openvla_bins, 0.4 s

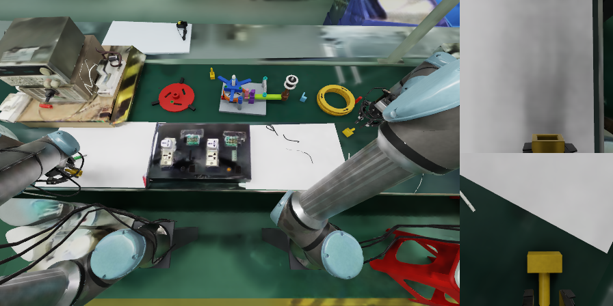R 603 -136 795, -14 45 88, -50 -80 33, 24. L -654 85 730, 0 38 92, -3 92 -38, 26. Camera 753, 0 -38 -93

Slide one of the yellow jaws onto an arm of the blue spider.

128 128 128 128 128 128 70 164 89 124 128 119 107 1
